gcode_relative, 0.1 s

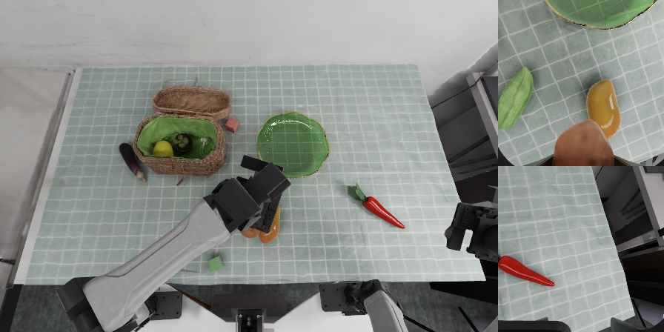R 145 -495 208, 45 -35 -82, -27 -93 25, 74. L 215 -6 142, 19 -17 -97, -39 -92 8, 60. Camera 149 0 755, 33 -1 -94, -4 -100 0

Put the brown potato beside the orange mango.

T2 G91 G1 X-1.8 Y-7.4 Z-2.0 A0.0 B0.0 C0.7 S18.9
